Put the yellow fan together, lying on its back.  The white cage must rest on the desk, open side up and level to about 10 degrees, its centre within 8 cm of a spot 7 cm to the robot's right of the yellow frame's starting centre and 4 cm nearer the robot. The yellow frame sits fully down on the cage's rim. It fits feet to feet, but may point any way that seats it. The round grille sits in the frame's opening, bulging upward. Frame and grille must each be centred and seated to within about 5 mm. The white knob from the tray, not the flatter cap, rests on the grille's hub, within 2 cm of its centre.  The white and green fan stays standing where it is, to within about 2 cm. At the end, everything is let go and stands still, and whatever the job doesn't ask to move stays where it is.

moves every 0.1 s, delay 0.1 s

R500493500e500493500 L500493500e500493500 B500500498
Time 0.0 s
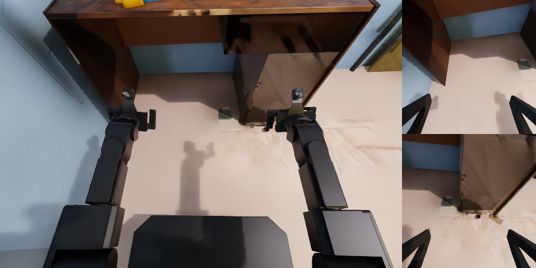C559 R573630349507551586599488499099e580609231 L443630350493552585599515499099e435608232

R501484501e500486500 L499487499e499485499
R501478501e500479500 L499481499e499479499
R501473500e500474500 L499475499e499474500
R501469500e500470500 L499470500e499470500
R501465500e500466500 L500466500e500466500
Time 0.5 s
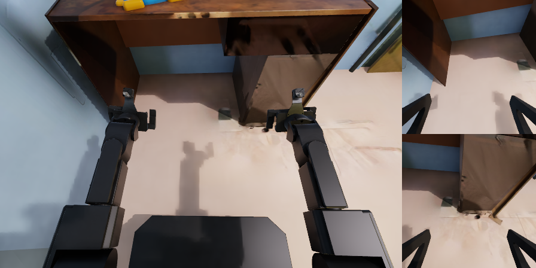C559 R573630349507551586599488499099e580609231 L443631350493552585599515499100e435609232

R501462501e500462500 L500464500e500462500
R500458501e499458500 L500460500e500458499
R499457501e498454499 L499459501e500454499
R499457501e498451499 L498458501e500450499
R500457501e498447499 L498459500e500446498
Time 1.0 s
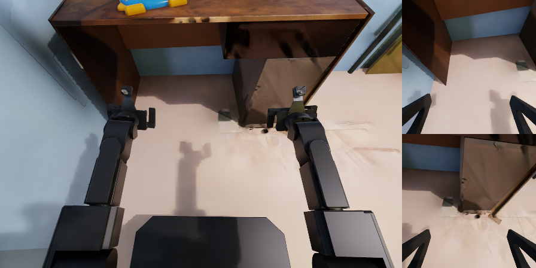C559 R573628348507553585599488499099e580609231 L443628350493553584599514500100e435609232

R500457502e497443499 L498457501e501443498
R499456502e496439499 L498458501e503439498
R499455503e495436499 L498457502e504435498
R500461503e494439498 L498464502e505438498
R500468504e492442498 L499470503e506442498
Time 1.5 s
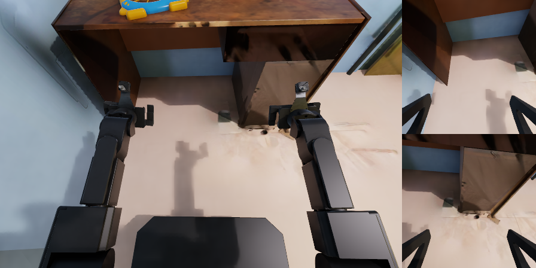C559 R573624348507553584599488499099e582608231 L443624349493554584599514500100e434608232

R500468502e492439497 L499469502e506438498
R501471501e492441497 L499472501e506441498
R500466502e492438497 L499468501e506437498
R501470502e492440497 L498471501e506440497
R500466502e492437497 L498467502e506436497
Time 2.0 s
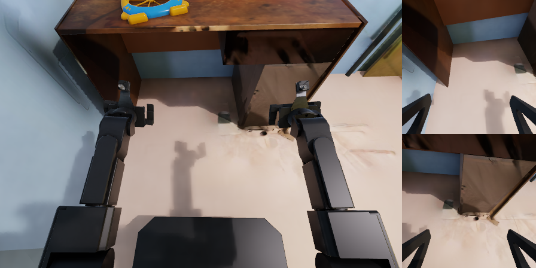C559 R573623348507553585599488499099e582608231 L443623349493553585599514500100e433608232

R501469502e492439497 L498470501e506439498
R500471502e492443497 L498472502e506442497
R500468502e492439497 L498469502e506438497
R501471502e492442497 L498473501e506441497
R500467502e492438497 L498468501e506437497
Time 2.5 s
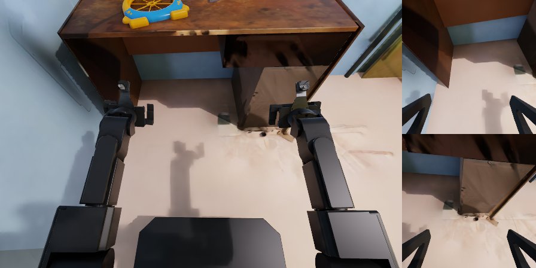C559 R573623348507553585599488499099e582608231 L443623349493553585599514500100e433608232

R501470501e492440497 L498471501e506440497
R500466502e492437497 L498467502e506436497
R500469502e492440497 L498470501e506439497
R500472502e492442497 L498473502e506442497
R500468502e492439497 L498469502e506438497
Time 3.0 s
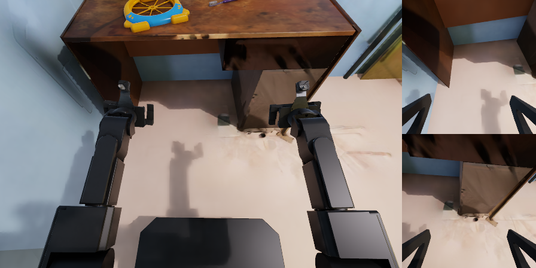C559 R573623348507553585599488499099e582608231 L443623349493553585599514500100e433608232

R500471501e492442497 L498473501e506441497
R500467502e492438497 L498468501e506437497
R501471502e492440497 L498471501e506440497
R500466502e492436497 L498467501e506436497
R501469502e492439497 L498471501e506439497
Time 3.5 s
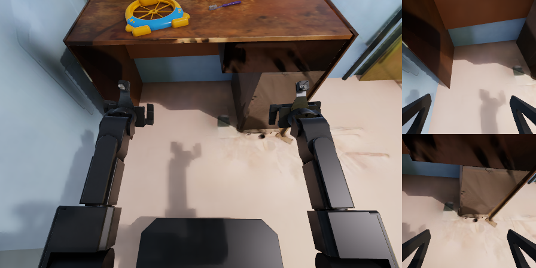C559 R573623348507553585599488499099e582608231 L443623349493553584599514500100e433608232

R500472502e492443497 L498473502e506442497
R500468502e492439497 L498470501e507438497
R501471501e492441497 L498472501e506441497
R500467502e492438497 L498468501e506437497
R501471502e492440497 L498472501e506440497
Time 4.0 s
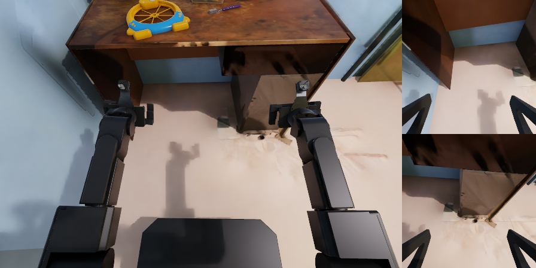C559 R573623348507552585599488499099e582608231 L443623349493553585599514500100e433608232

R500466502e492437497 L498468502e506436497
R501469502e492439497 L498471501e506439497
R500472502e492443497 L498474502e507442497
R500468502e492439497 L498470501e506438497
R501471501e492442497 L498473501e506441497
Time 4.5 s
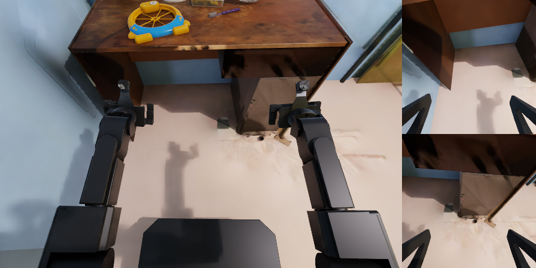C559 R573623348507552585599488499099e582608231 L443623350493552585599514500100e433608232

R500467502e492437497 L498468501e507437497
R501471501e492441497 L498472501e506440497
R500466502e492437497 L498468501e507436497
R501470502e492439497 L498471501e507439497
R500465502e492436497 L498467502e507435497
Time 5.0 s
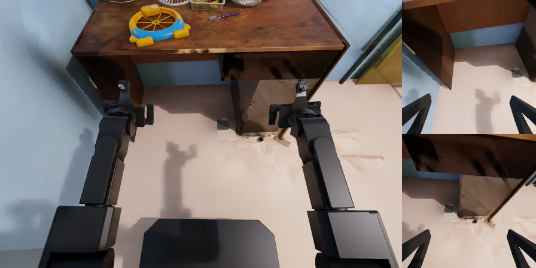C559 R573623348507553585599488499099e582608231 L443623349493553584599514500100e433608232

R500468502e492439497 L498470501e506438497
R500471503e492442497 L498472502e507441497
R500468502e492438497 L498469502e507437497
R501471502e492441497 L498473501e506440497
R500466502e492437497 L498468501e507436497
